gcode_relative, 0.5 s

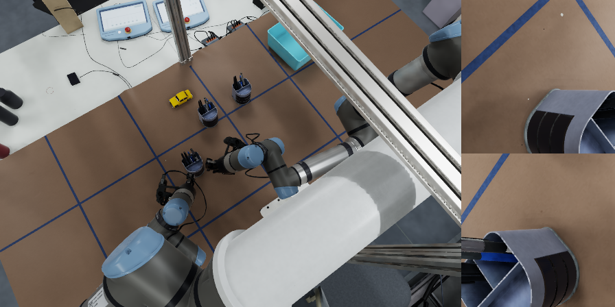R 365 217 153, 34 38 -86, -64 -59 -50, 26. L 362 318 154, 39 -32 -87, 59 -63 50, 26. Camera 61 329 1361, 25 -17 -95, -56 -83 0

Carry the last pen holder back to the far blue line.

T1 G91 G1 X22.2 Y2.3 Z-14.0 A0.0 B0.0 C0.0 S26.0
T2 G91 G1 X22.6 Y-4.4 Z-14.2 A0.0 B0.0 C0.0 S25.8
